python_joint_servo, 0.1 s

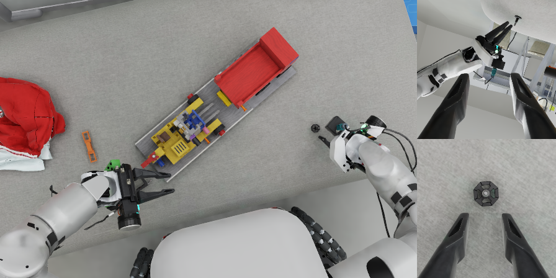R joints -16 -61 45 16 47 18 9, 244 -284 23, 50 31 -81, 57 -82 4, 24. L joints -88 55 -121 -8 113 35 8, 213 89 138, -12 -86 -50, 96 3 -29, 30. Camera 204 9 1023, 9 -3 -100, -22 -97 1
right.servo_j([-0.284, -1.069, 0.789, 0.275, 0.820, 0.308, 0.154])
right.gripper.move(0.024)
left.servo_j([-1.535, 0.957, -2.110, -0.148, 1.965, 0.614, 0.144])
left.gripper.move(0.030)

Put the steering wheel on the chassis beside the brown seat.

right.servo_j([-0.295, -1.062, 0.794, 0.282, 0.810, 0.311, 0.161])
right.gripper.move(0.022)
